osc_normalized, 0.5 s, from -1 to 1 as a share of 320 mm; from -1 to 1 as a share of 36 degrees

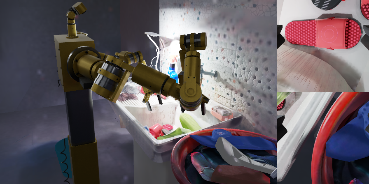R 436 -460 357, 25 4 -97, 58 -81 11, 91. L 451 -15 201, 25 -20 -95, -93 -32 -17, 91. Camera -240 -1392 881, 35 87 -34, 93 -38 0

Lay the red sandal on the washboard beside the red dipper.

[0.000, 0.000, 0.000, 0.000, 0.000, 0.000, -1.00, 0.006, -0.016, -0.058, -0.010, -0.010, -0.023, -1.00]
